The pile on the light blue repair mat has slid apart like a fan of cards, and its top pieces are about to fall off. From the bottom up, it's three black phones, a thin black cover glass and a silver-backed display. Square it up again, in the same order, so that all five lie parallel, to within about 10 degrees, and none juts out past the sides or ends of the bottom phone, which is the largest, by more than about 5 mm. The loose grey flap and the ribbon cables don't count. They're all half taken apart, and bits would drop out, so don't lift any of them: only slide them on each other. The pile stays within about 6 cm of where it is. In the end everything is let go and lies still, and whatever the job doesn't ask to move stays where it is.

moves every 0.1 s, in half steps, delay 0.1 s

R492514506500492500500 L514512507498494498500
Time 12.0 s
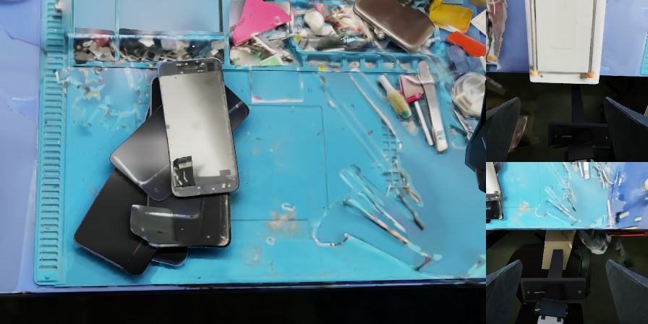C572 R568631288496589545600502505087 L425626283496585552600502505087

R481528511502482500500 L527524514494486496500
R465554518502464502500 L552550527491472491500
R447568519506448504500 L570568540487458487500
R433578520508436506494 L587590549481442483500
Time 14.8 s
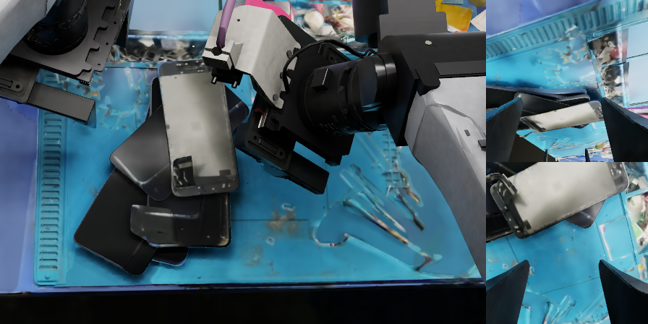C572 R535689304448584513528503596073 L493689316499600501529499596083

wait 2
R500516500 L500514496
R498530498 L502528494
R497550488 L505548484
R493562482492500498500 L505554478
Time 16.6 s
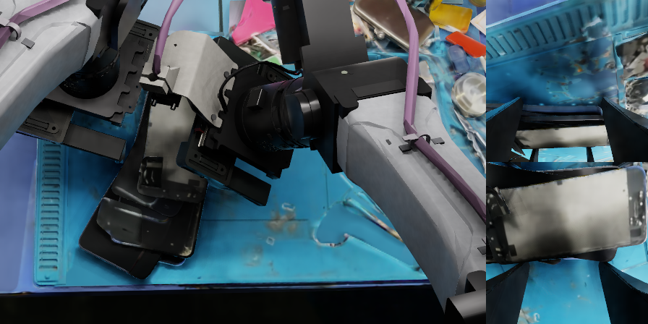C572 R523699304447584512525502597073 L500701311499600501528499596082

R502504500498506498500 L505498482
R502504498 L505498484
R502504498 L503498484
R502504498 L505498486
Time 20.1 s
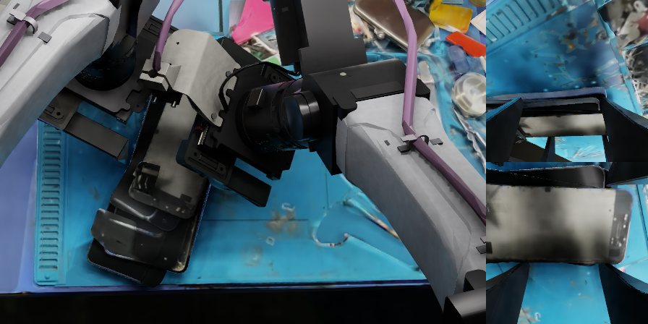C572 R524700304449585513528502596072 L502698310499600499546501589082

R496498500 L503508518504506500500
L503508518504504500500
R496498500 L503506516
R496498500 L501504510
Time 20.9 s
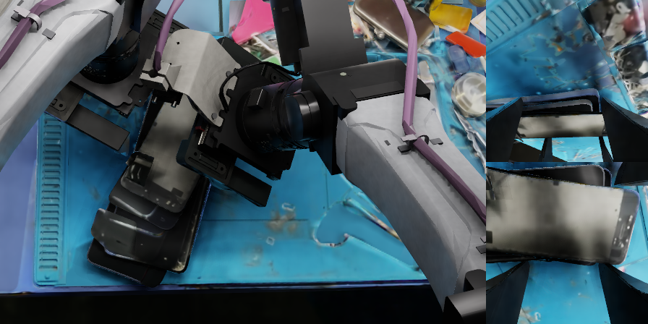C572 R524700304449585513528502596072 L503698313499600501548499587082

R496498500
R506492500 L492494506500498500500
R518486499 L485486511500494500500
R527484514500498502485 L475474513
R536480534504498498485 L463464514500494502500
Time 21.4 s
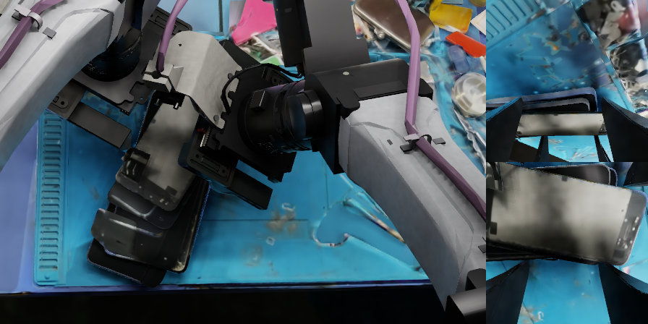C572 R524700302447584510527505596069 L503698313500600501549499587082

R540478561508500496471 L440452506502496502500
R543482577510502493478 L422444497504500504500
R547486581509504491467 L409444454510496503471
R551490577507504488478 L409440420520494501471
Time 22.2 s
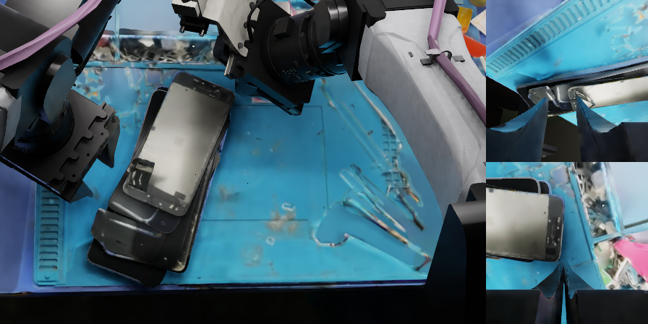C572 R527696319443582510524504597000 L492688291508599507552490584022

R482506539503508488500 L482496395518486503484
R478508529501508486500 L513508417516484503500
R487510521499512486500 L527528448514482505500
R492510526501514486500 L522538465512478507500
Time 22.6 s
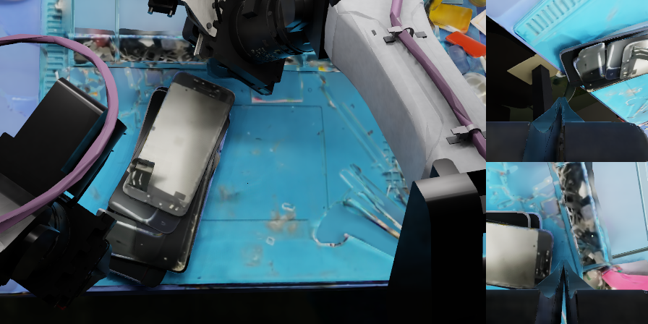C572 R519697323442581508521505598000 L497688271514598513555481581000

R499510524503514484500 L504544492511476509500
R500510526505514484500 L490550505511476511500
R513506525505514484500 L475556515507476514500
R524504526505514484500 L467560514505480516500
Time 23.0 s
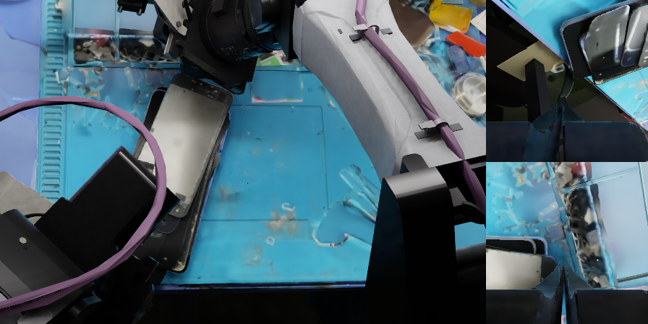C572 R513699323442581507521506597000 L505694267518597516553477581000

R530502526505514484500 L463542518507482516500
R532502528507512484500 L459524518507482514500
R532500528507512484500 L461514518507484514500
R532500528507512484500 L461512518509484515500
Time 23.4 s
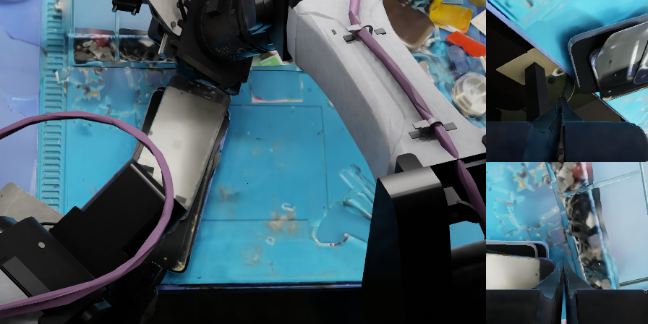C572 R513699323442581507522507597000 L506699266517597515552478582000

R529502522505510486500 L461512518509484515500
R523504515503508488500 L459512518507484514500
R517504509502506492500 L465506520507486510500
R514502505500504494500 L475502517507490508500
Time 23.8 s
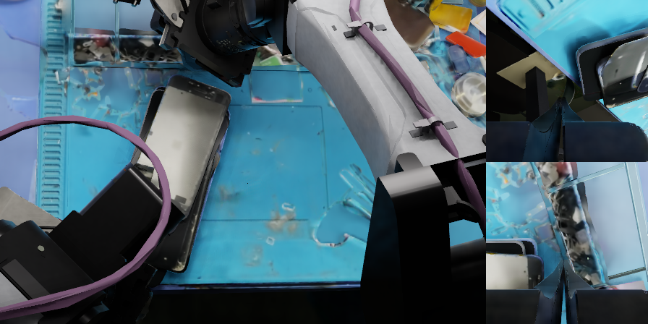C572 R514699325447584511525503597000 L504700266513598516551480584000

R508502500 L481498513506494504500
R506500500 L489494509504496502500
L496492506
L500492504
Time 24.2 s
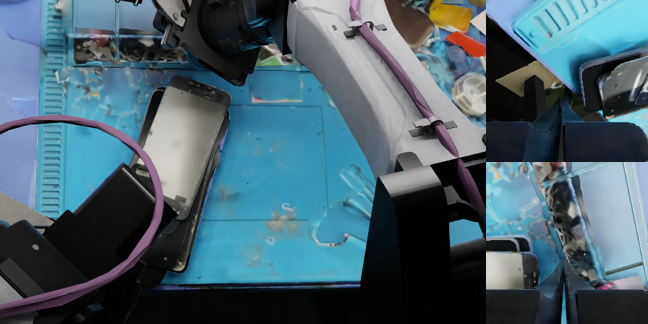C572 R516700326449585512527502596000 L501701268509598519548479585000

L502494502
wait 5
L502498500
L504496500
L504498500
L504498500
L504498500
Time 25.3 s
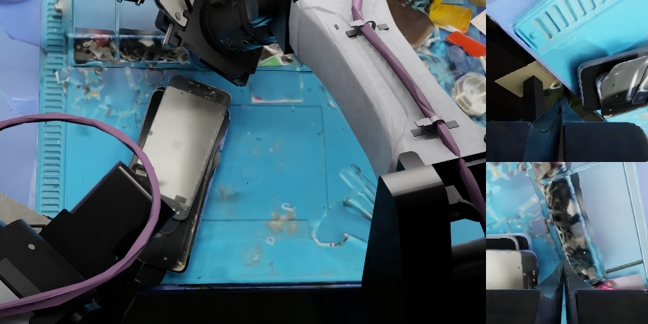C572 R516700326449585512527503596000 L501700268509598519548479585000

L504498500
L504498500
R494500494 L501500510
R491502487 L499502522
R489502479 L502502528
R488504473 L508508529
R488500469 L513516523
R486498463 L511520521
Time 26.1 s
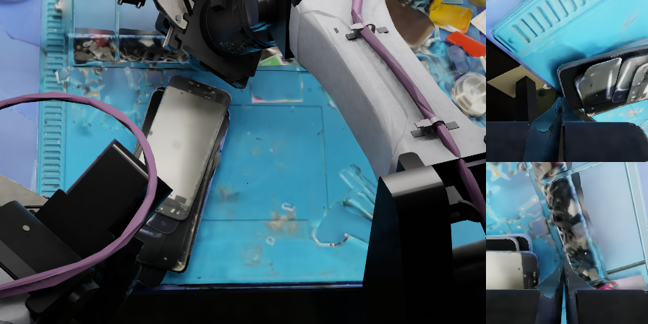C572 R516700326448585513527502596000 L502699273511597521547477585000

R486498459 L511520521
R486498461 L509518521
R490496469 L505518512
R493496476 L500518508
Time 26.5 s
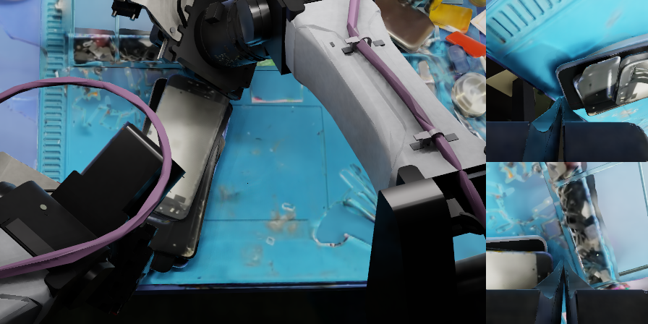C572 R515700322448584512527503596000 L504699275511597520547477585000

R495496480 L496518504
R495496480 L496518504
R495498480 L496518504
R497496486 L496518504
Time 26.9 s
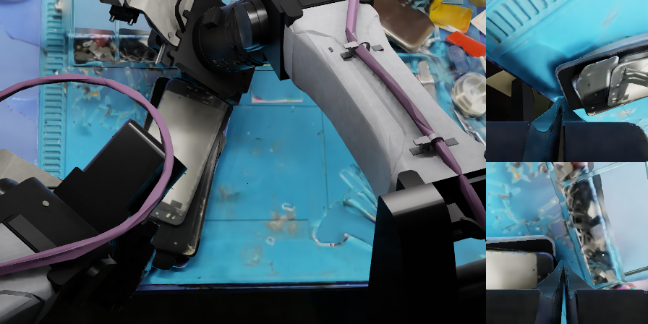C572 R514700321448585512527503596000 L504699276511597520548477585000

R498496494 L496516502
L498510502
R502496500
R502496502
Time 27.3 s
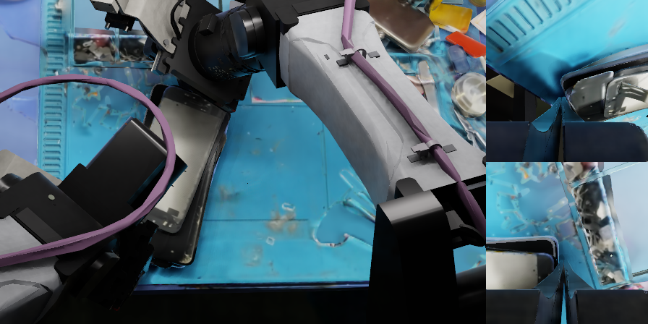C572 R514700319448585512527504596000 L504701276510598518548479585000

R502496502
hold
R500496502
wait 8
R508496506 L496488496
R517492513 L491478489
R531486516 L476460493
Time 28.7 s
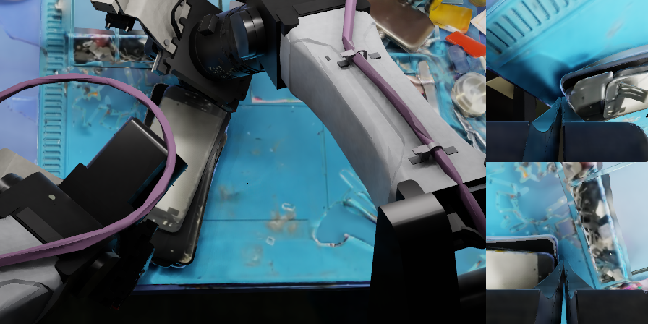C572 R514700319449585512528503596000 L503701276509598519548479585000

R541480521 L464440494
R561470522506498502500 L447424513502500498500
R571462520508496504500 L434418526500500498500
R574454503510496505526 L427440552490496501526
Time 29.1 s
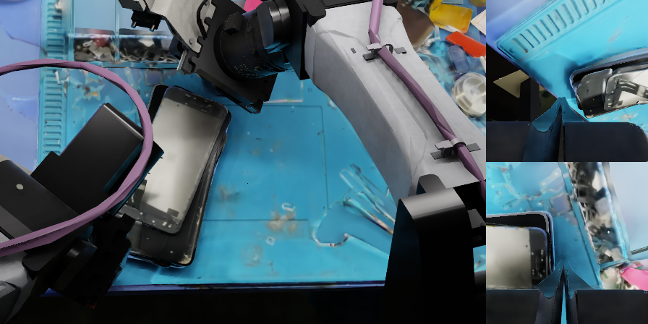C572 R521699319450586510529506595000 L496695276506598517547482586000

R571452486510494505526 L426462572480496505526
R541470454508492504540 L468494590478490503540
R516494433504492504527 L508524593478486501527
R493512421500494504540 L537530586482482499540
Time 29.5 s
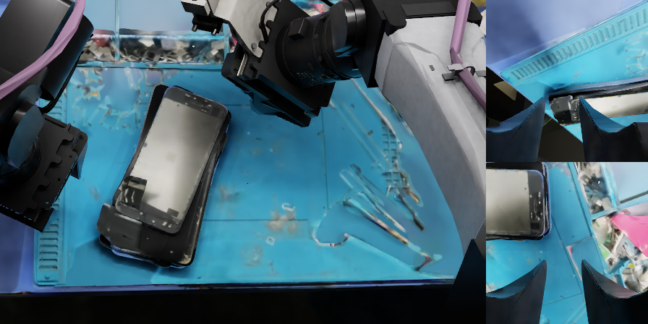C572 R532692315450585513529502596043 L486689292499599511541491591042

R483516425500496504529 L543526583484478497529
R472516426498496502524 L539530556488478495524
R472516428498498502511 L534536532490482495511
R475522446498502502505 L528538500490488495505
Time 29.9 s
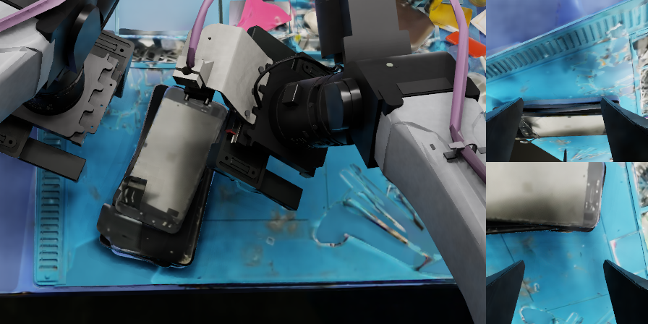C572 R529694301448585513526501597085 L492695306497600506535495594084

R480528459 L529534488490492495500
R480532473494504500500 L529524480492494494500
R481534479494504498500 L530518474492496496500
R481526489 L528514468490498495500
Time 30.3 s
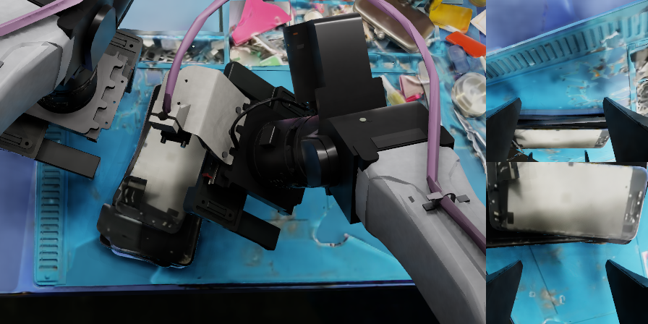C572 R525697295447584513526501597087 L495699308497600506531496595086

R482520495496504498500 L524514463488498495500
R484516499 L516514467488498495500
R486516501496504498500 L510514471488496497500
R492516502494502498500 L506514472488496497500
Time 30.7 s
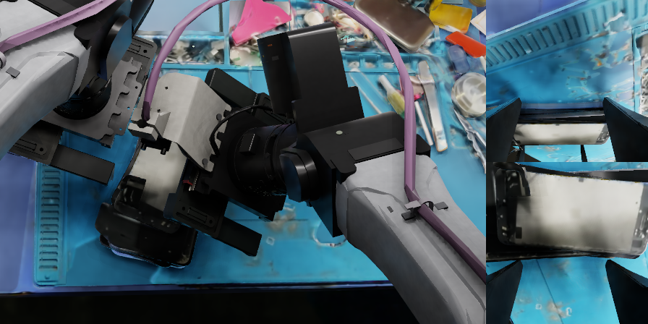C572 R521698294447584514526501597087 L498699307497600506531495595086

R496516502494502498500 L506514472490498497500
R500516504 L508514472488498497500
R500516504 L508514472488498495500
R500516504 L505508476490498497500
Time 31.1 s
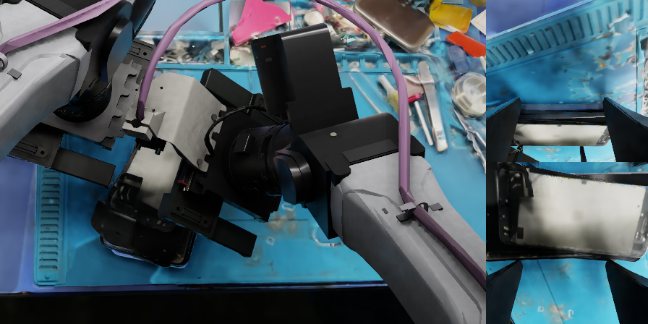C572 R521698294447584514527501596087 L498700306498600505530496595086

R500516504 L503506482492500498500
R500516504 L503502490
R498512504 L500502494
R500512502 L500502494
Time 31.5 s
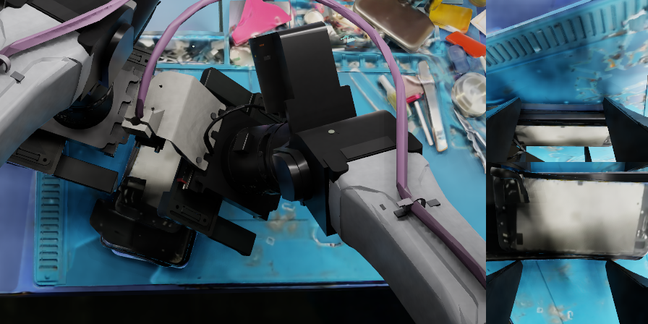C572 R521698294448584513527501596087 L498701305499600503530498596086

R498508498 L502500496
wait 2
R504496498 L498496502
R512494497 L492496506
R524488493 L485488513
R535480490 L477482519
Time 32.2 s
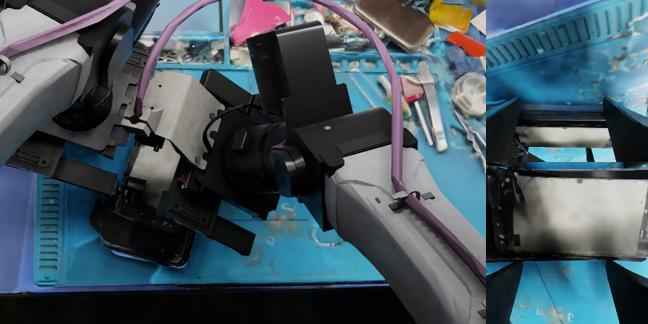C572 R521700294449585512527503596087 L498701304499600501530499595086

R549462489 L472462528
R559442492506498502500 L465446542508500500500
R573406492512496503500 L461418548510500501500
R578376499516494505500 L457398543510500501500
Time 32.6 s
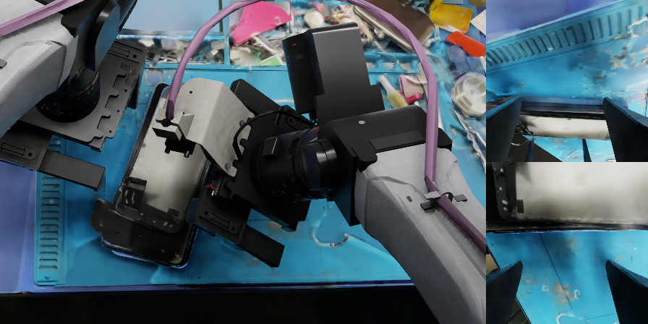C572 R529697290451587507529509595087 L495696304499600497530503595086

R580362505522494507500 L459390546512500499500
R578364507524492507500 L459392546514502499500
R562394504522490505500 L466414540514502501500
R544418505522490503500 L472438536512502501500
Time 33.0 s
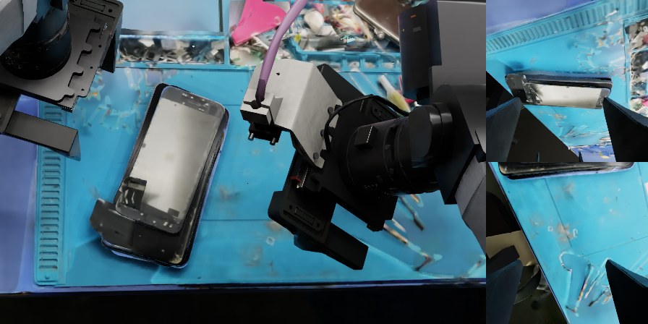C572 R543679288450586508531510595087 L490679307500600497529503596086

R522446503518490503500 L478470527508502502500
R512462501514492503500 L481488523508500502500
R506470500514494503500 L483494519508500504500
R504474500512498503500 L483494517506500504500
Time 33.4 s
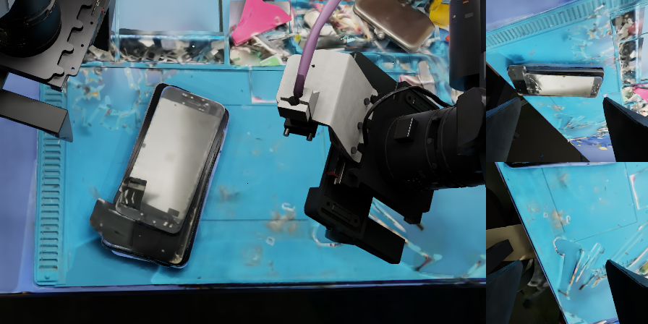C572 R547674288449585509528506596087 L489675308501600499530501595086

R504474498510498503500 L481494517506500504500
R504474498510498503500 L483494519508498504500
R504478500510498503500 L485494517506498502500
R502484502506500500500 L487494511
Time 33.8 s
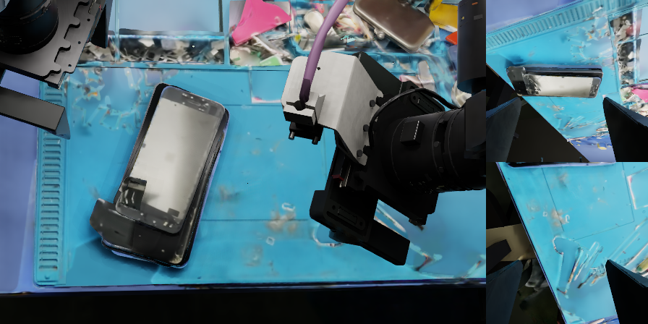C572 R547673288448585511527504596087 L489674309501600499530501595086

R500492500 L492496507
L494500504
L496502502
hold
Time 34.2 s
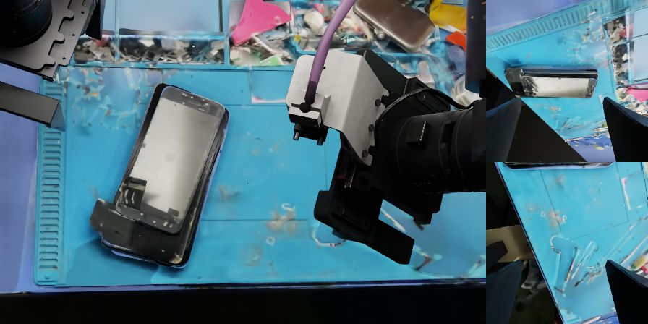C572 R547671289448584513526502596087 L488674310500600501530499595086

hold
hold
hold
hold
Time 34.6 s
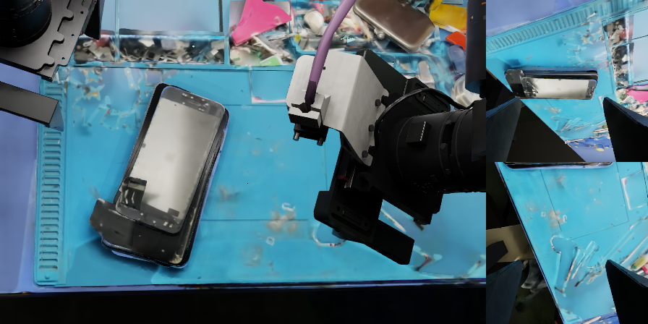C572 R547671289448584513526502596087 L487674310500600501530499595086

hold
hold
hold
hold
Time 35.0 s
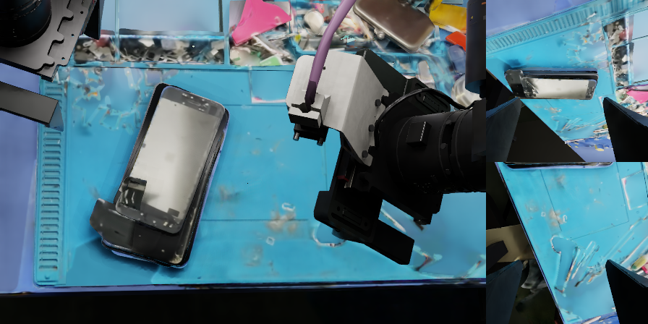C572 R547671289448584513526502596087 L487674310500600501530499595086

hold
hold
hold
hold
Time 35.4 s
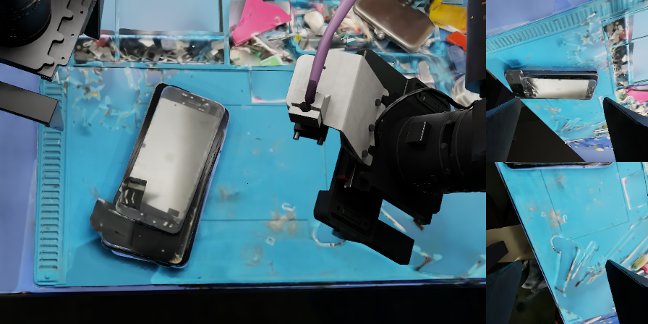C572 R547671289448584513527502596087 L487674310500600501530499595086

hold
hold
hold
hold
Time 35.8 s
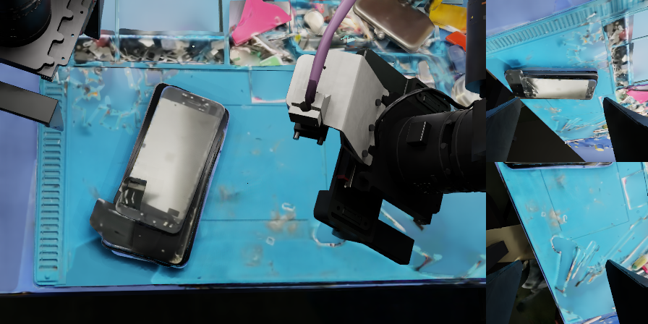C572 R547671289448584513527502596087 L487674310500600501530499595086

done
